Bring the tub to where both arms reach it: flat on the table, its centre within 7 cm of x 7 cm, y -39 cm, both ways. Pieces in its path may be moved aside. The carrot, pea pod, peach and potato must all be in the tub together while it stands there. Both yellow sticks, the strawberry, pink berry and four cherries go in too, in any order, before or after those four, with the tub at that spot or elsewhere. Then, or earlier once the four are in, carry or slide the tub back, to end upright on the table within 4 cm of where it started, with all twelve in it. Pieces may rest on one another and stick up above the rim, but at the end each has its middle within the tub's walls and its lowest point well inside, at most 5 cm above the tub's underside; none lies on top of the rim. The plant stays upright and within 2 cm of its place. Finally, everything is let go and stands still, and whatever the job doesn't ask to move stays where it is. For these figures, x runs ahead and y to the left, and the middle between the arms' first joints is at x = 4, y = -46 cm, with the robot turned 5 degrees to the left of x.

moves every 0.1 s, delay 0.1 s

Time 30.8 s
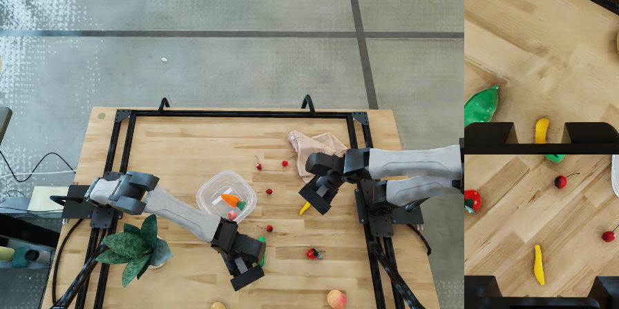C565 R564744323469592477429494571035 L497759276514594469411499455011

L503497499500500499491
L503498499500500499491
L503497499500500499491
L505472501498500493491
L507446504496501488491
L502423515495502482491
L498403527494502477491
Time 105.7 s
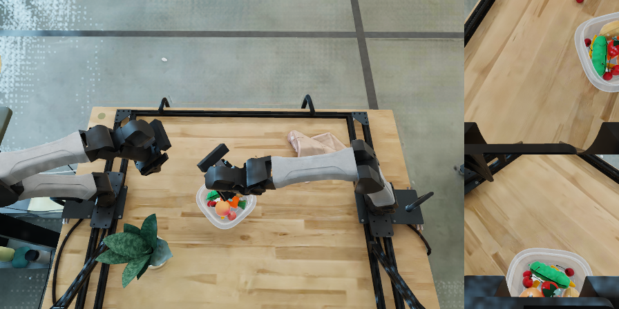C565 R490725327451579537568508573026 L434728344546586521542500409044

R550521552496493495507
R548539549494493492512
R543545545493493492508
R532557534491494490511
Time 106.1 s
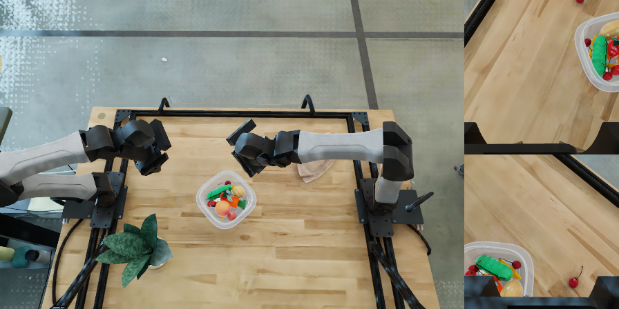C565 R512731346460585535570503571040 L434728344546586521542500409044

R525567525490494488500
R508559512491494491500
R498556505492495492500
R495546498493495493500
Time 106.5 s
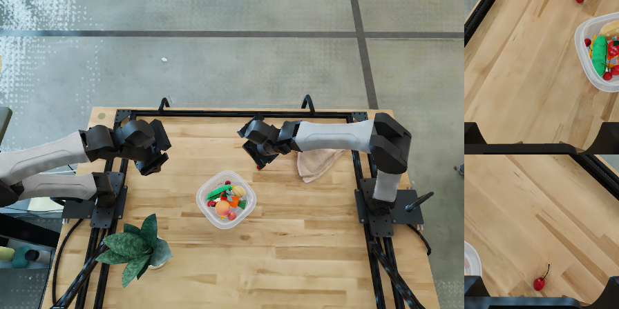C565 R522746356470591530571500571047 L434728344546586521542500409044

R494537497494496495500
R492527497495496497500
R491521498496496499500
R490516498496497500500
